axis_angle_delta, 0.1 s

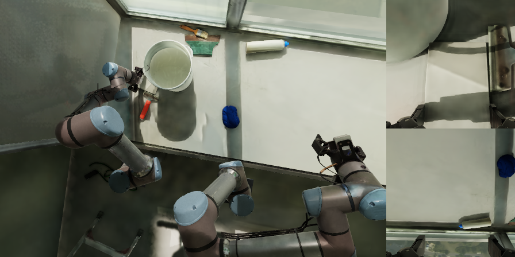R 383 -528 546, 49 0 -87, -1 100 0, 88. L 541 371 7, 0 -25 -97, -98 22 -5, 88. Camera 384 -91 1387, -6 7 -100, 16 -98 -8

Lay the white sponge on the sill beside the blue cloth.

left position: 0.2 0.0 -0.2; rotation: 0.24 0.97 -0.01 3.3; gripper: 8.4
